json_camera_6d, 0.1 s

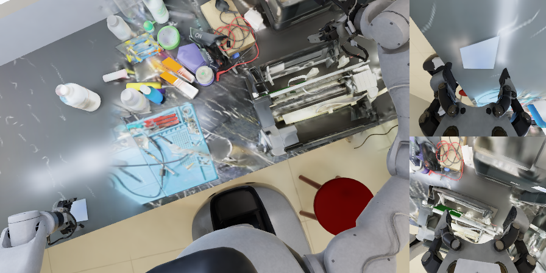R 341 -317 750, -23 -34 91, 76 -65 -5, 121. L -494 292 1022, 13 8 99, -20 -97 10, 96. Camera 1005, -13 -8 -99
{"right": {"position": [0.341, -0.317, 0.750], "rotation": [-0.610, -0.679, -0.409, 0.757, -0.651, -0.048], "gripper": 0.121}, "left": {"position": [-0.494, 0.292, 1.022], "rotation": [-0.971, 0.214, 0.108, -0.204, -0.974, 0.103], "gripper": 0.096}}

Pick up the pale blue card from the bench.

{"right": {"position": [0.341, -0.317, 0.750], "rotation": [-0.610, -0.679, -0.409, 0.757, -0.651, -0.048], "gripper": 0.121}, "left": {"position": [-0.491, 0.292, 1.029], "rotation": [-0.969, 0.216, 0.120, -0.203, -0.973, 0.112], "gripper": 0.095}}
